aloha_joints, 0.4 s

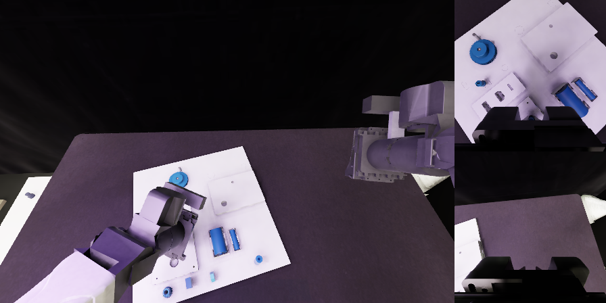R joints -10 89 80 -47 1 0, 362 -315 169, 56 -11 -82, -18 -98 1, 21. L joints -29 88 51 -27 0 0, 273 102 32, 39 -20 -90, -47 -88 -1, 9. Camera 166 -20 565, 58 -2 -81, -7 -100 -3
[-0.503, 1.536, 0.887, -0.463, -0.009, -0.006, 0.12, -0.170, 1.545, 1.395, -0.813, 0.009, 0.003, 0.29]

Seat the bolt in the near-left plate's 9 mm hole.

[-0.503, 1.531, 0.880, -0.459, -0.011, -0.007, 0.38, -0.170, 1.545, 1.395, -0.813, 0.009, 0.003, 0.28]
